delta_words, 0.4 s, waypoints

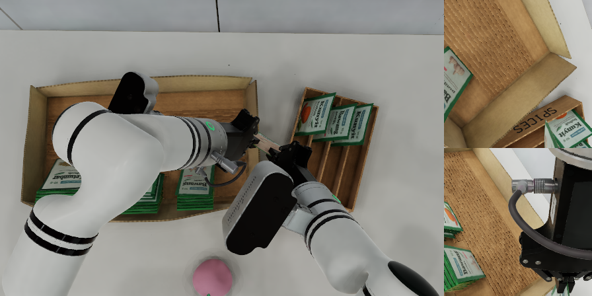R 55 667 132, -22 79 57, 49 -42 76, 2. L 21 669 155, 42 88 21, 49 -42 76, 1. Camera 863, -3 98 21, 100 3 0

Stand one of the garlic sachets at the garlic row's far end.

R right 1 up 3 near 1 tipaway 0 open 14 L left 1 down 1 near 1 tipaway 0 close 1
